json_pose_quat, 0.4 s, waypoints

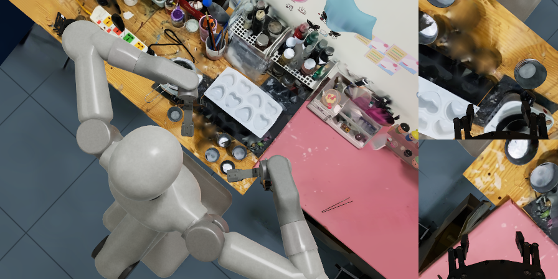R 285 -238 139, 0 0 -100, 64 77 0, 70. L 310 140 136, 1 1 -100, -64 77 0, 70. Camera 62 -170 1487, 14 13 -98, 66 -75 0
{"right": {"position": [0.285, -0.238, 0.139], "rotation": [0.002, 0.341, 0.940, -0.001], "gripper": 0.070}, "left": {"position": [0.310, 0.140, 0.136], "rotation": [0.006, -0.342, 0.940, 0.002], "gripper": 0.070}}

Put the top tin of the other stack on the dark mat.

{"right": {"position": [0.285, -0.239, 0.139], "rotation": [0.002, 0.342, 0.940, 0.000]}, "left": {"position": [0.255, 0.188, 0.090], "rotation": [0.000, -0.344, 0.939, 0.003]}}
